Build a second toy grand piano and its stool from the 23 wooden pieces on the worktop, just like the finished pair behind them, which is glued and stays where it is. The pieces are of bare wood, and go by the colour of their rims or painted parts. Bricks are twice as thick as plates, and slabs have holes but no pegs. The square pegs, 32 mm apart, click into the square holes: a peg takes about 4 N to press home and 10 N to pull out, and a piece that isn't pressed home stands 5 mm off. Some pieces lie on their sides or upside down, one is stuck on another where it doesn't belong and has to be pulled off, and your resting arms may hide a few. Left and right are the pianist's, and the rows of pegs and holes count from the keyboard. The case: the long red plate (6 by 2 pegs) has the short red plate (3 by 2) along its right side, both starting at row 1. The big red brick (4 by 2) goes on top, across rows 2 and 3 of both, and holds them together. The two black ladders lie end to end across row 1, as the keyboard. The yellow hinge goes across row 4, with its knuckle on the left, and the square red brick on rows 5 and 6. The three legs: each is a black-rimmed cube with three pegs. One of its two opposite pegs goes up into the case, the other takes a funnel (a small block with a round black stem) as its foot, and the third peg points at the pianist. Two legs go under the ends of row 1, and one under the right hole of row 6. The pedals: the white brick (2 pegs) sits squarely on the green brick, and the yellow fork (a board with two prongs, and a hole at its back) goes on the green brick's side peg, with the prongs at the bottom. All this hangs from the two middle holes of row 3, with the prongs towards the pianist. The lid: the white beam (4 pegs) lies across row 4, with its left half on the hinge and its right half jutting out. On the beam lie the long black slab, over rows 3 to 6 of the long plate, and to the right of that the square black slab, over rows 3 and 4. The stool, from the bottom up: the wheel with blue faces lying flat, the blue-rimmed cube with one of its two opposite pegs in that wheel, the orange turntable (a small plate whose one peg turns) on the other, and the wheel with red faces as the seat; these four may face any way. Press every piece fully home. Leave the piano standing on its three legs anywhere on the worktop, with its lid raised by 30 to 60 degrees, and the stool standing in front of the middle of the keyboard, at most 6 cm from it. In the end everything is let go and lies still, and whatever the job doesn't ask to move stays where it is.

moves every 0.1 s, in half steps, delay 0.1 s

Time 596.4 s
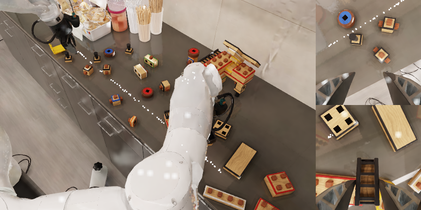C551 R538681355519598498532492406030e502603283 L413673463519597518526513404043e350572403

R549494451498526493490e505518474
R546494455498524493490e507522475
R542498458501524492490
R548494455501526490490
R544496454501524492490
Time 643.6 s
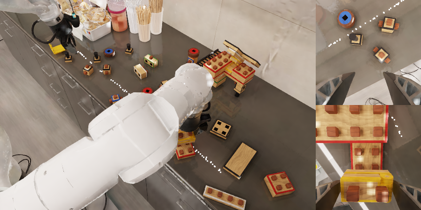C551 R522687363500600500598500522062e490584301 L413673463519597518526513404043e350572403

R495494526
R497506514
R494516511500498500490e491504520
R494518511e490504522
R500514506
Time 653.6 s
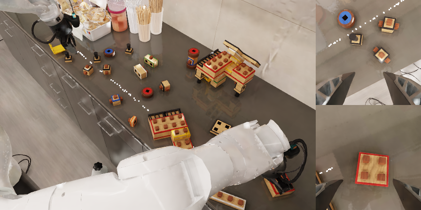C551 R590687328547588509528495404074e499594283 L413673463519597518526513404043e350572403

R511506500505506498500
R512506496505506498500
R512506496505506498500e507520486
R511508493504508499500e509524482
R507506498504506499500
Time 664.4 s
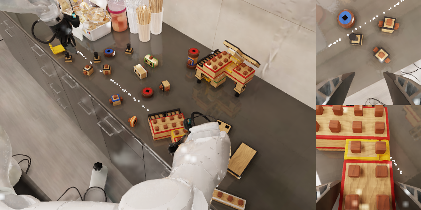C551 R522697362488587548597500525063e500596271 L413673463519597518526513404043e350572403

R502498501501500498513
R502498501501500498510
hold
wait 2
R501480490
R503456480
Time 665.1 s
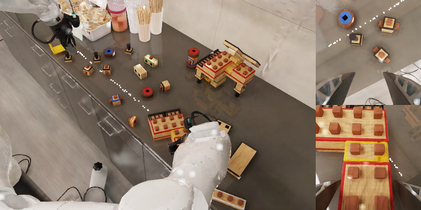C551 R522696362488586549597499525074e500596270 L413673463519597518526513404043e350572403

R505444479
R505446479
R503468486
R501490496
R499504497
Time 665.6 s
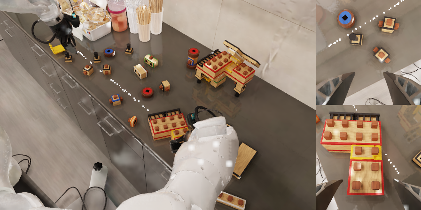C551 R524685358488586549597499525074e498591263 L413673463519597518526513404043e349572403

hold
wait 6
L512506483500500494500
L526512467501500490500
L537518449499500485500
L543518443500500483500
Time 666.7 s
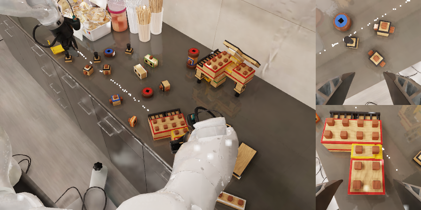C551 R523685357488586549597499525074e498591263 L416675459524595519527513404043e347573403

L533514454500502487500
L536514453501502485500
L541516449500500483500
L540520442499502485500
L541518444500500483500
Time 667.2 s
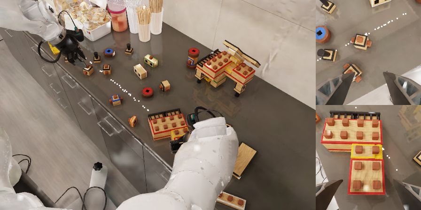C551 R523685357488586549597499525074e498591263 L426679447537591520528510405043e342577404

L542520441500500483500
L539520444499502485500
L540520442500502483500
L541520442500500483500
L540520442499500485500
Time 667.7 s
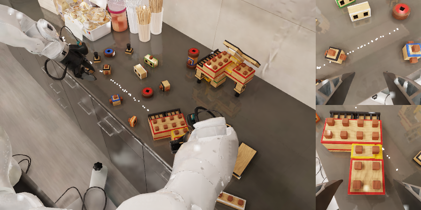C551 R523685357488586549597499525074e498591263 L437684434551583521530506405043e340582406

L541518444500502483500
L536518447499502485500
L529516455500500489500
L525510466499500491500
L519508471501502492500e509520512
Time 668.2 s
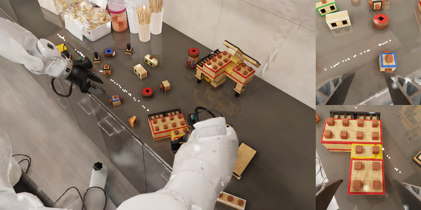C551 R523685357488586549597499525074e498591263 L446688421561576521530502405043e344587411

L517506476500500494500e507518511
L514506479498500495500
L512504485500500494500
L509506486
L509504486501502498500
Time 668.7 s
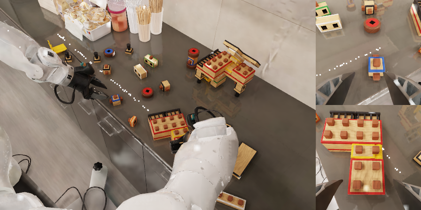C551 R523685357488586549597499525074e498591263 L450689417565572521530501405043e346590413

L511502487501502496500
L508504488
L506504489499500497500
L504500495
hold
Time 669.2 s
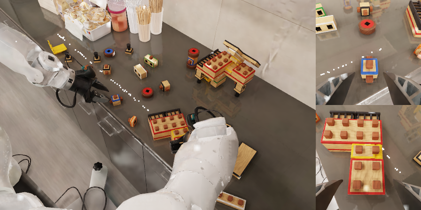C551 R523685357488586549597499525074e498591263 L452690414567571521530500405043e349591414

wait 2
L512516502
L520530505
L518530509
L514522507
L511518506
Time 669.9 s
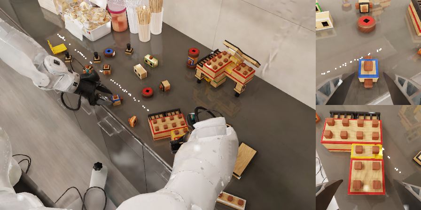C551 R523685357488586549597499525074e498591263 L455695415568571521530500405043e355593416

L509516503
L509514503
L509512503
L509512503
L508512503
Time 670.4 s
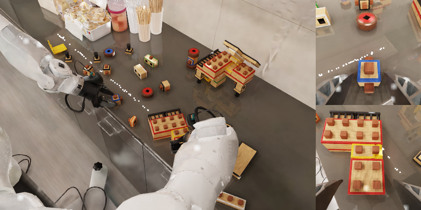C551 R523685357488586549597499525074e498591263 L457699416568571521530500405043e359595417

L508510503
L504504501500500500460
L502500501500500500460
L500500500500500500470
L501500498500500500470
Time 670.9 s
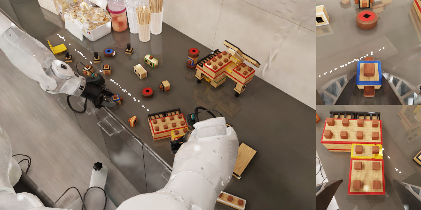C551 R523685357488586549597499525074e498591263 L458701416567571521530500405031e361595417

L500500500500500500470
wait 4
L500478500502502501490
L500458500504502501490
L502450501515510505490
L498454499526520511490
L499452504530524513490
L497454508530522513490
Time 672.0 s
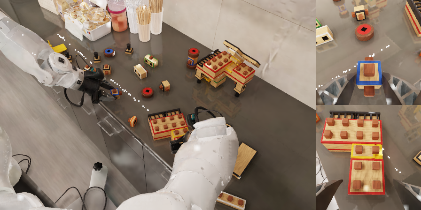C551 R523685357488586549597499525074e498591263 L458690416566571524519514403031e359588414

L496458518528522512490e487470483
L493462525527522514490e483474483
L490472539527522514490
L490480545527522514490
L487490550527520514490
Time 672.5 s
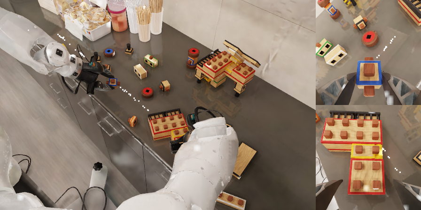C551 R523685357488586549597499525074e498591263 L457681422563573528495540408031e357579409

L488494551529522514490
L488500553528522516490
L488498553526522516490
L488498553526522516490
L488498551526520516490
